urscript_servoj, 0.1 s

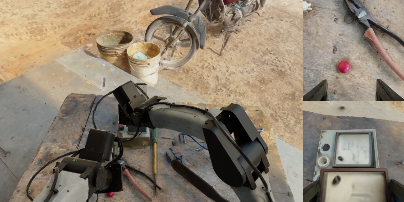R joints 41 128 102 -23 27 31, 487 85 122, 74 4 -67, 1 -100 -4, 77. L joints -15 62 37 -38 -3 -16, 245 172 100, 44 -7 -89, 0 -100 8, 53. Camera -117 72 737, 73 -5 -68, -6 -100 0
servoj([0.7085, 2.2269, 1.7746, -0.4006, 0.4653, 0.5331]) # right
rq_move(55) # right
servoj([-0.2667, 1.0834, 0.6423, -0.6671, -0.0491, -0.2713]) # left
rq_move(119) # left

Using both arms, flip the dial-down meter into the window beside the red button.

servoj([0.7068, 2.2275, 1.7834, -0.4078, 0.4629, 0.5343]) # right
rq_move(161) # right
servoj([-0.2748, 1.1231, 0.5955, -0.6280, -0.1046, -0.2526]) # left
rq_move(123) # left
